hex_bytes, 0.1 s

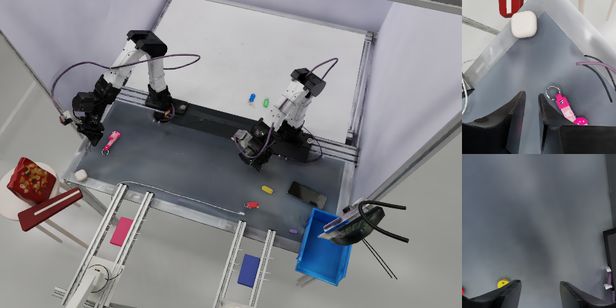R 115 1283 593, -8 99 10, 61 -3 79, 43. L -589 1229 674, -49 68 -54, -49 30 82, 15. Camera 1351, -1 89 45, 100 1 0

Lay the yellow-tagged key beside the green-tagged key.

78C79F80B8067F27A97DB800800800800800800D03
